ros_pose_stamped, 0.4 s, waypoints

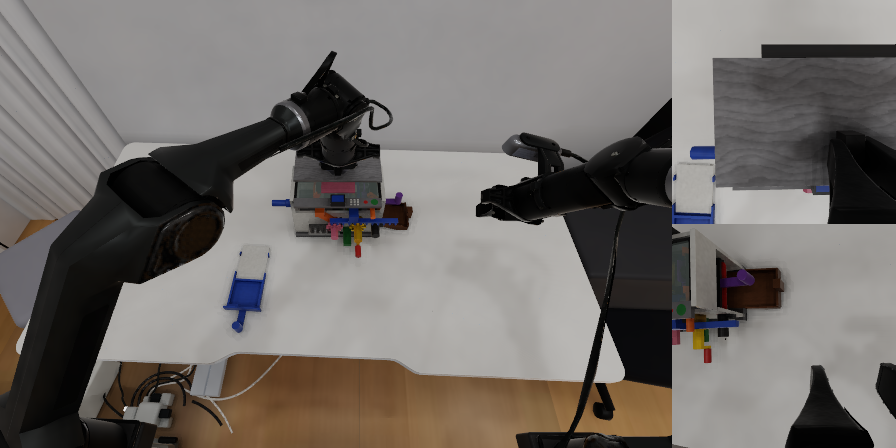R 369 -270 205, 38 26 -89, 3 -96 -27, 39. L 470 9 202, 34 2 -94, 3 -100 -1, 12. Camera 22 -2 684, 54 2 -84, 3 -100 0
right_pose: {position: {x: 0.3687, y: -0.2704, z: 0.2046}, orientation: {x: -0.972, y: 0.010, z: -0.194, w: 0.136}}
right_gripper: {position: 0.0387}
left_pose: {position: {x: 0.4695, y: 0.0086, z: 0.2016}, orientation: {x: -0.985, y: -0.013, z: -0.175, w: 0.007}}
left_gripper: {position: 0.0119}

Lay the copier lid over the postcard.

right_pose: {position: {x: 0.3688, y: -0.2705, z: 0.2046}, orientation: {x: -0.972, y: 0.010, z: -0.194, w: 0.136}}
right_gripper: {position: 0.0380}
left_pose: {position: {x: 0.4692, y: 0.0091, z: 0.1902}, orientation: {x: -0.984, y: -0.013, z: -0.175, w: 0.006}}
left_gripper: {position: 0.0000}
